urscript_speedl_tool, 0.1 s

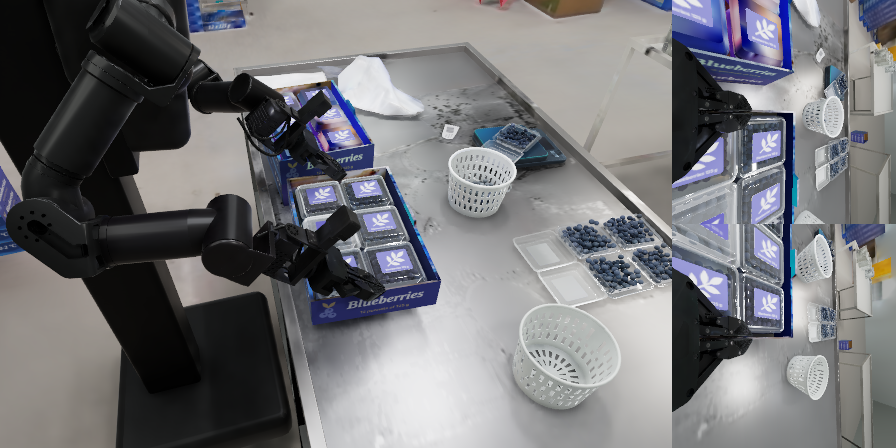R 78 746 590, 73 66 15, 19 1 -98, 4. L 8 745 968, 66 74 14, 20 0 -98, 4. Camera 894, 0 69 72, 100 0 0

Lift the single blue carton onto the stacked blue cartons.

speedl(in_tool([0.222, -0.018, -0.138, 0.00, 0.00, 0.00]), a=5) # right
rq_move(255) # right
speedl(in_tool([0.203, -0.016, -0.158, 0.00, 0.00, 0.00]), a=5) # left
rq_move(255) # left
